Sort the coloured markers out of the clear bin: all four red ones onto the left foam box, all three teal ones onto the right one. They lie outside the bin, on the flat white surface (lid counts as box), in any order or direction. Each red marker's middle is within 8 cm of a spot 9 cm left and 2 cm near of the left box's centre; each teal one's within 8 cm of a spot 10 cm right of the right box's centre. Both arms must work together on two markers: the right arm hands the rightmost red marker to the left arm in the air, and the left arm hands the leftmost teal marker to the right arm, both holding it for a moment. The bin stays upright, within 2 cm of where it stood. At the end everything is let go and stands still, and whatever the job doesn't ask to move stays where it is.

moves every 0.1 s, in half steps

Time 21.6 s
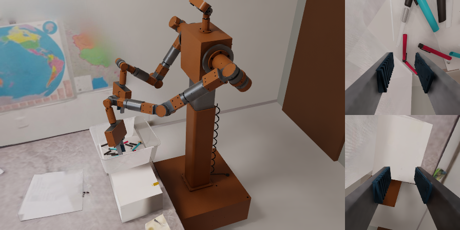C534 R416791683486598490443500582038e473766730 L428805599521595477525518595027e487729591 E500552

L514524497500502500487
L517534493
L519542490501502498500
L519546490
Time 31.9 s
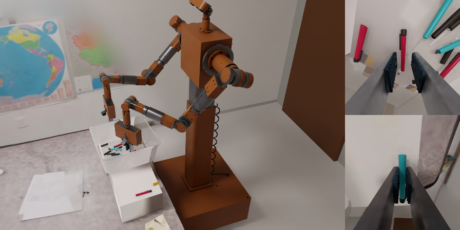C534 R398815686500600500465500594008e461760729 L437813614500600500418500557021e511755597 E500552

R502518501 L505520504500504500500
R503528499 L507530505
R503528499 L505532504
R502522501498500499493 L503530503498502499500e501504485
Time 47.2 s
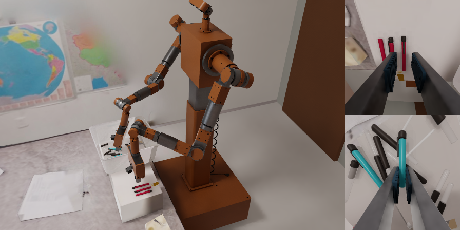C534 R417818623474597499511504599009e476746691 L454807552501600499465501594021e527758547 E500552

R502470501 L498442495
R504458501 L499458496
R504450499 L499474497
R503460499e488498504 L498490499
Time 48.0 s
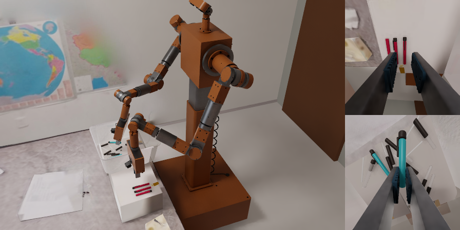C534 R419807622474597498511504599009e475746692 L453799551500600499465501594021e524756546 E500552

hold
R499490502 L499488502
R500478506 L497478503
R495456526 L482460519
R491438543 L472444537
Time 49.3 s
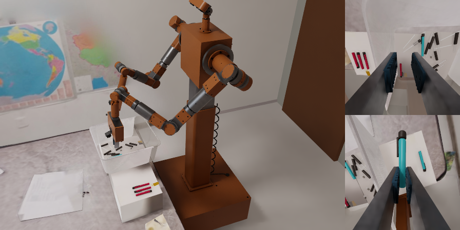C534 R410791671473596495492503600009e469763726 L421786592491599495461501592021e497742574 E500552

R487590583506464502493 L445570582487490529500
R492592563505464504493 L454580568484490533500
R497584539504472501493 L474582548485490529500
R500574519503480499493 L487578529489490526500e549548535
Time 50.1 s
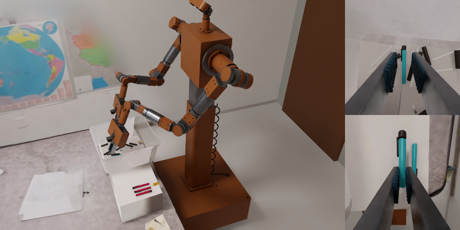C534 R407813683474596490466501594009e475770746 L411809606463591479452500587021e507754587 E500552

hold
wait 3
R500504500 L496506499
R501510498 L493510495
R501520498 L486516493
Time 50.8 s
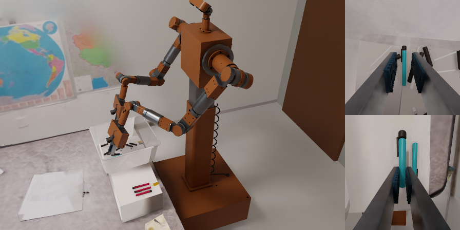C534 R407815683474596490466501594009e475770746 L410811606463591479452501588021e507753586 E500552

R500528500 L480522491
R500526500 L479528486
R501524498499500502493 L477532487500502500500
R500516500499500502514 L483532490
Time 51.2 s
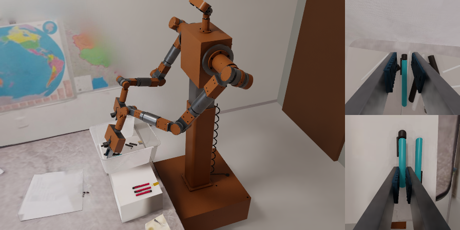C534 R407820682473596489466501594011e477771747 L406817603463591479452501588021e504751586 E500552

R502506501500500500513 L486530491
R502496501500500500507 L491520495
R502490501 L495512496
R499472502 L496506499500500500479
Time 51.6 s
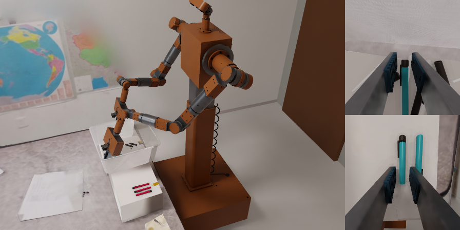C534 R408819683473596490465500594021e477771747 L404821602463591479453501588016e503750587 E500552

R501456504 L498502499500500500479
R500442506 L501500498500500500489
R500434506 L501500498500500500493
R499436504 L500502500500500500493
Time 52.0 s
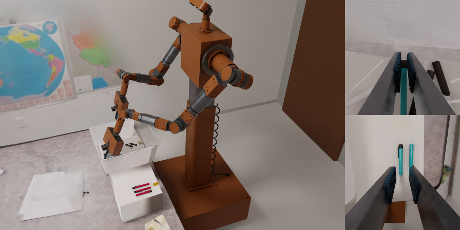C534 R409807684473596490465500594021e473769746 L403821603463591480453500588008e503750587 E500552

R499442504 L500500500500500500493
R497460503 L504484501
R497474501 L506470502
R500488500 L505458504
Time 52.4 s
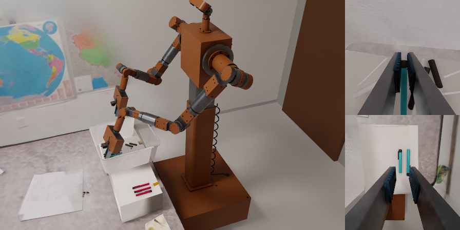C534 R409799685473596490465500594021e470768745 L404816603463591480452500588008e503750586 E500552

L507450505
L505460504
L501472503
L500486500
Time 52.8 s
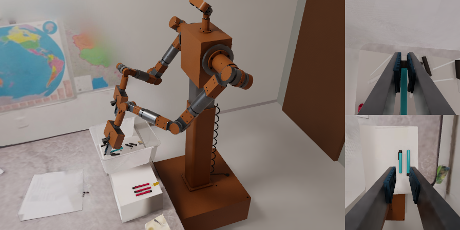C534 R409799685473596490465500594021e470768745 L405809604463591480452500588008e503750586 E500552

Le506504506
Le506504508
hold
hold
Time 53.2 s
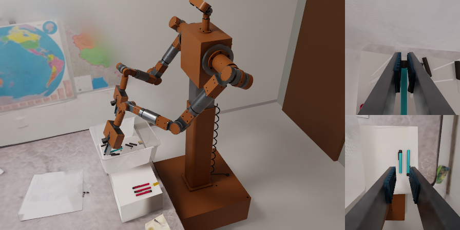C534 R409799685473596490465500594021e470768745 L405809603463591480452500588008e504751586 E500552

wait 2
R500496500497500497500 L502492501
R500492500495500496500 L502484501
R505470487483496488508 L507468505
R512448472471494479508 L512452508
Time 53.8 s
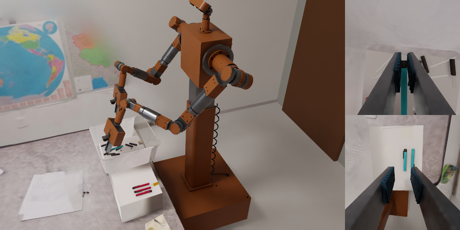C534 R410794682481596480464512592027e468767743 L407803603464591479452501588008e504751586 E500552

R516430448461496473500 L517438512511502506493
R526420427451494465500 L524430515520502509493
R536422407445492463500 L530430517531504513493
R541428391444492461500 L532428522540506519493
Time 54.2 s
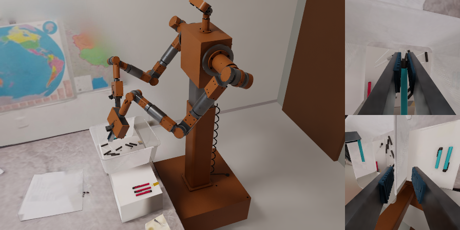C534 R417777665507583445468554578029e466764734 L412787609455589498456479587008e510756583 E500552

R546452383450492463500 L534438518547506523493
R548474379456492467500 L536448519554508526493
R547486385468494476500 L535470515553508523493
R545496393478496484500 L529482513554508521493e591548494
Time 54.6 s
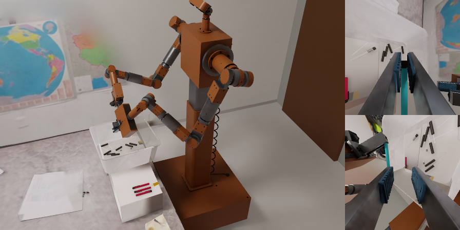C534 R426771640526560425479580557029e472762721 L419776614441572536469439573008e526766578 E500552

R539500410488498492500 L525494507546506519493e583538500
R533500425 L520504503539504516493
R523500449 L512506502526504509493
R515500469 L507506498515502505493
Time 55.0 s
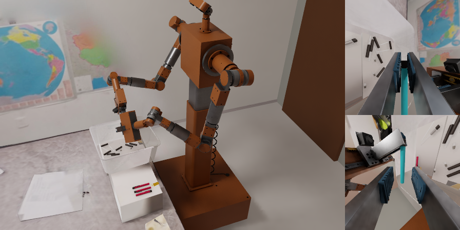C534 R433771626528557423481582553029e477761713 L422776615436554555479419555008e540771577 E500552

R507500488 L503502499505500504493
L501504498
hold
hold
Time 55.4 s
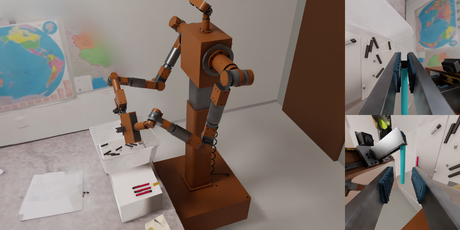C534 R433772625528557423481582553029e477761712 L422776614435552555480418554008e541772576 E500552

hold
R499502496
R501506492
R505510485
R507514479502500501500
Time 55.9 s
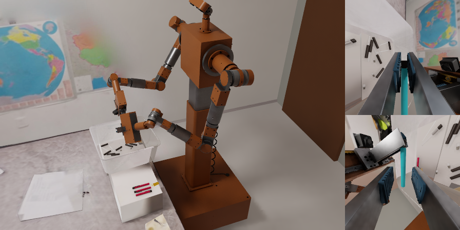C534 R433773622528557422481582554029e477760712 L422776614435552555480418554008e541772576 E500552

R507516479
R507516479
R508512484
R506508489
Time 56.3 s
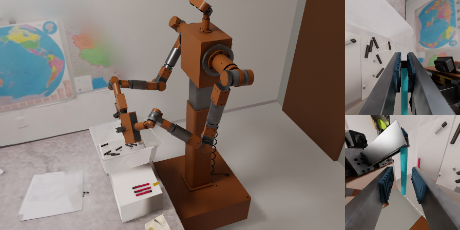C534 R434775619527557423481582554029e478760710 L422776614435552555480418554008e541772576 E500552

R502504494499500502472
R501502498499500502472
R501502498500498500482
R501500498500498500492
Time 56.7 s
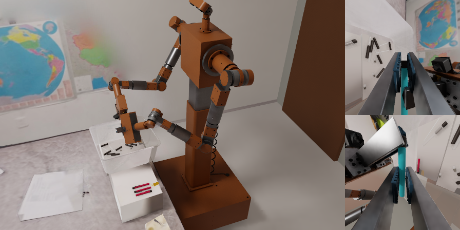C534 R434776618527557423481582554009e479760710 L422776614435553554480419554008e541772576 E500552

R500502500500500500492
R500500500500500500492
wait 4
L500500500500500500517
L500500500500500500517
R499500502 L506496496502500501510
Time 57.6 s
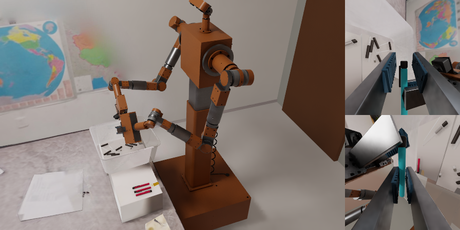C534 R434776618527557423481582554009e479760710 L422776614435552555480418554024e541772576 E500552

R499498504 L512492491
R492492523 L521486484498502499500
R483486541 L527482478
R467484567 L527486478492510499540
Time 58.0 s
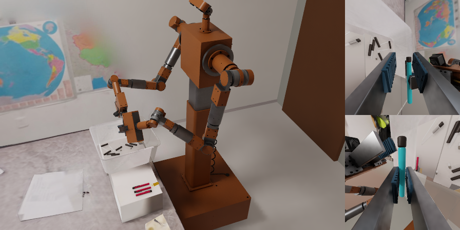C534 R433774624529557423480582554009e477761713 L427773611436553556482419556029e542771572 E500552

R458484587 L526490482485518499540
R450496597504502501492 L525494484477530498540
R446508604508502503492 L526500488469540497540
R443534609523502508492 L527498484462548499529
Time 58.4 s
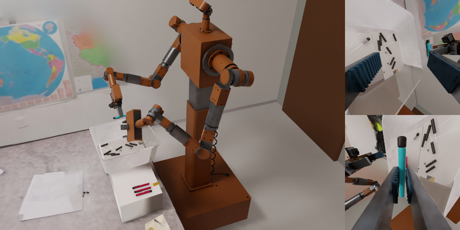C534 R422774645527562426479579558009e469762723 L434772608453565559497432573077e534765557 E500552

R442558613538500514492 L532498482456556497517
R447578606549500518492 L533502478452560498500
R449594599556500522492 L535506479450566497500
R460600581558498523492 L535526481448568496500
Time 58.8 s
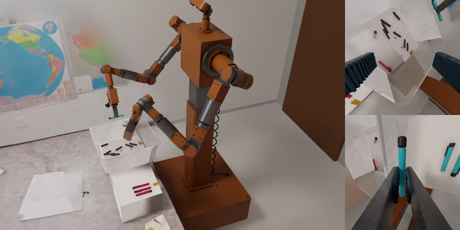C534 R411793668516588456470547583009e461761734 L442774605482587547536462585088e518751544 E500552

R468602565556500520492 L535546481448566498500
R484590539545500516492 L534572482450564497500
R494576517534498512492 L531590486453562496500
R497552508519500505492 L526596488459554496500
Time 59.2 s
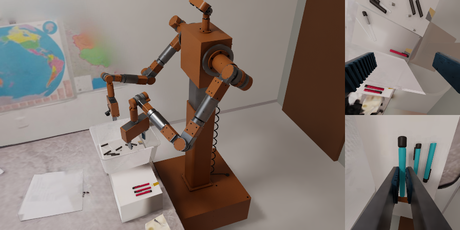C534 R408811676506599486466515593009e461761734 L450791600501599515574489567088e508744545 E500552

R502532501 L522600493465548496500e499530555
R502514501 L517590495472538496500e512544562
L513580505480528497500
L506556502488516498500
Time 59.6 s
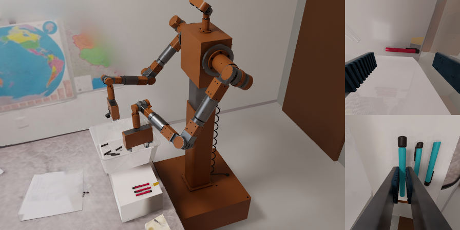C534 R407814675505599487466514593009e461761734 L453809599504600494589499546088e509749554 E500552

L503532499494506498500e518528534
L500514500e517526530
L504506506
hold
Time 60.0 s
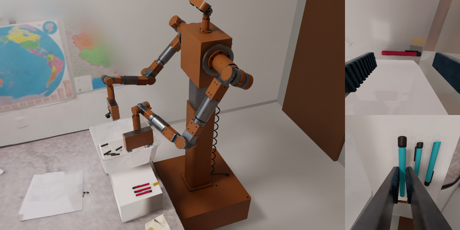C534 R407814675505599487466514593009e461761734 L453813599505600493590499544088e511752558 E500552

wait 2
L498504499500502500500
L498510499
L499516497499504502500e519524524
L498520495499508502500e525530532
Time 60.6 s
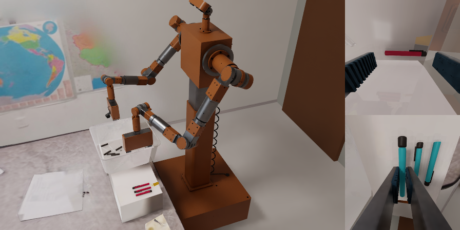C534 R407814675505599487466514593009e461761734 L452815598503600492591501541088e512754560 E500552

L501518503
L500512500
L501506498e509510516
Le507510515
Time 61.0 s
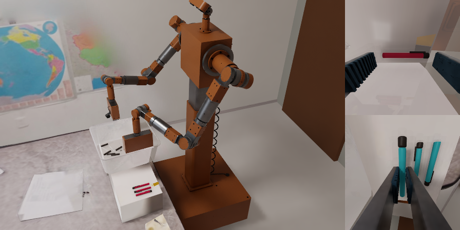C534 R407814675505599487466514593009e461761734 L452817598503600492592501540088e515757563 E500552

L501502504
hold
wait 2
R498506499 L502504501500502500500
R498512499 L502506501
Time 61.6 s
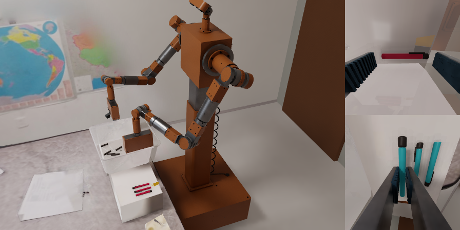C534 R407814675505599487466514593009e461761734 L452817598503600492592501540088e515757564 E500552

R500520500 L503510499498502499500
R500528500499498502492 L502514501e514516526
R500528500 L502514501e517520530
R500526500 L502514505
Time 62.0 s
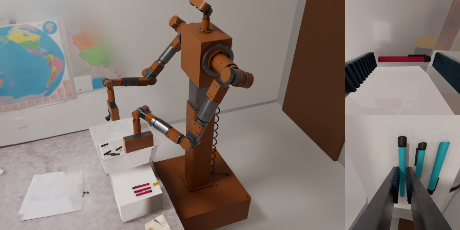C534 R407819675504599486466515593009e462762734 L453820598503600491592500539088e517759567 E500552

R500516500500500500514 L502512501
R502506501500500500512 L500508500
R501496503502500501506 L500504500500502500485e509508516
R501488503 L500500500500502500485e510510519
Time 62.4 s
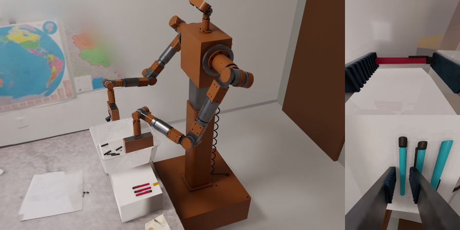C534 R407820675504599487466514593021e463762735 L452821598503600491592501538081e518760569 E500552

R504464506 L503502503503500499493
R507444511497500501500 L500502500500500500493
R507422517494500511540 L500500500500500500493
R509406522494500517540
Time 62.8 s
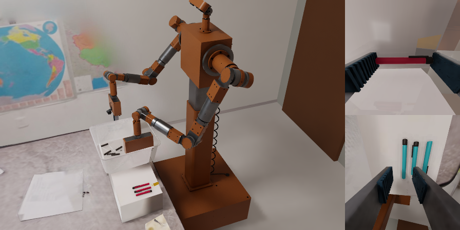C534 R409806678499599485464514592037e463763737 L452821598503600491592500538080e518761570 E500552

R511396523491500524540 L498484499
R511390523489500530540 L499470502e497502514
R513396524489500530533 L499458504e495500515
R510402520488500532520 L498448506
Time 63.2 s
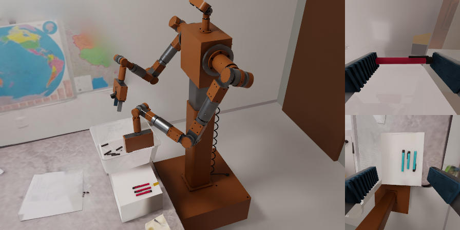C534 R412782683478595477461513591084e465765743 L453814598504600491592500538080e518760571 E500552

R507422517490500526508 L497460501
R505442515493500521500 L497472501
R503466510495502513500 L499486502
R502486505498500506500
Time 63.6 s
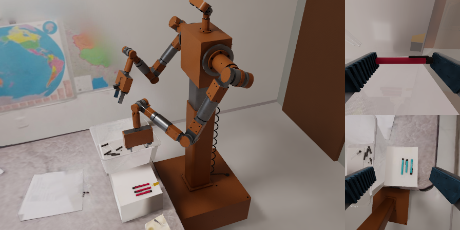C534 R413771685466590472459512591088e466766746 L452809599504600491593500538080e516759571 E500552

R502496501
hold
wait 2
L500490500
L500478500
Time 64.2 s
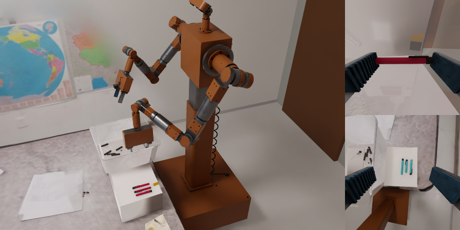C534 R413771685465589472459512590088e466766746 L453808598504600491592500538080e515759572 E500552

L498454499
L498434499
L497424497
L497418490
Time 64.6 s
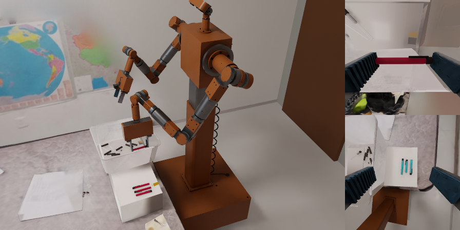C534 R413771685465589472459512590088e466766746 L453793598504600491592499538080e511756571 E500552

L498428465
L499442444
L503470422
L504494408
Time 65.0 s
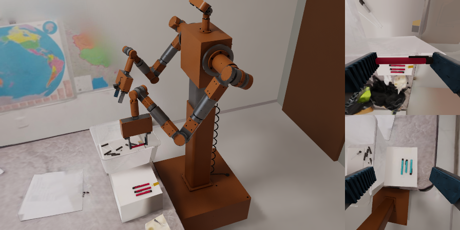C534 R413771685465589472459512590088e466766746 L453783585503600492593500538080e510753564 E500552

L504526401498500499490
L504552400498502499490
L508574414498502499504
L507590428496502499500
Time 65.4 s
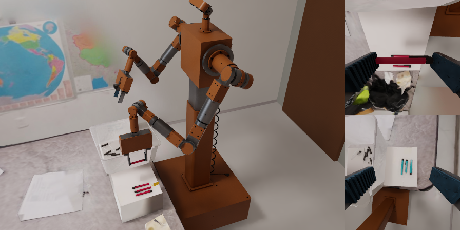C534 R413771685465589472459512591088e466766746 L453795566503600491593501537080e518755551 E500552

L507596456496502499490
L506596477
L505588491501502498504
L504576499
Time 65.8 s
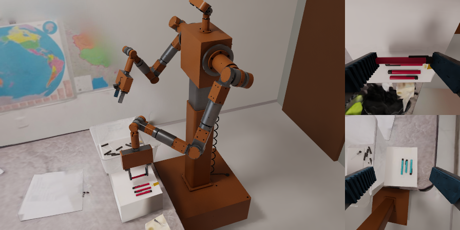C534 R413771685465589472459512590088e466766746 L454814561503600491593501536080e525758548 E500552

L503552499500500500490
L503532499
L503516499499500497514
L502506501499500497509
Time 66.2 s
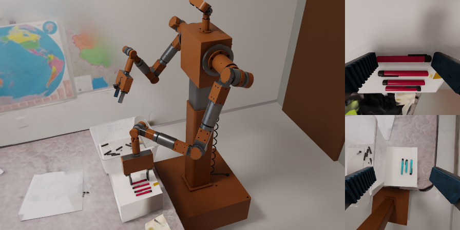C534 R413771685465589472459512590088e466766746 L454821561504599490593500536086e526759549 E500552

hold
L500498500
L505478498
L510462497
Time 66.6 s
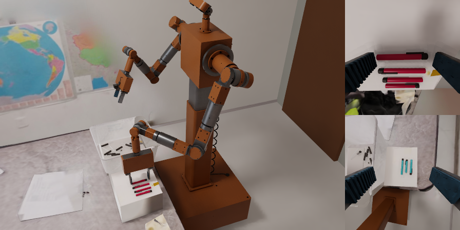C534 R413771685465589472459512590088e466766746 L455818561504599490594500535088e526759549 E500552

L513436494
L520416492
L520402492
L522392493
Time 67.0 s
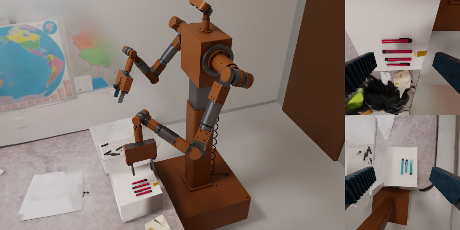C534 R413771685465589472459512590088e466766746 L460799559505599490594499535088e524756546 E500552

L522390491
L522392491
L517408493
L515422495
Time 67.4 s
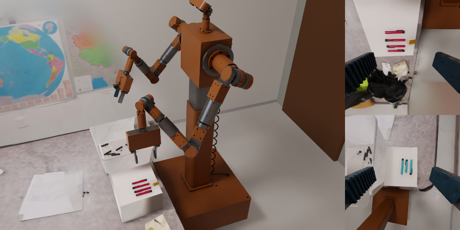C534 R413771685465589472459512590088e466766746 L465777557505599489593499536088e519752544 E500552

L510448497
L503468499
L503486499
hold
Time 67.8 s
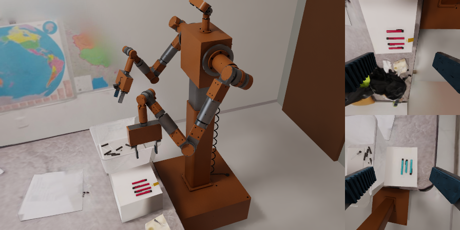C534 R413771685465589472459512590088e466766746 L466771557504599489593500536088e516750545 E500552

hold
hold
hold
hold
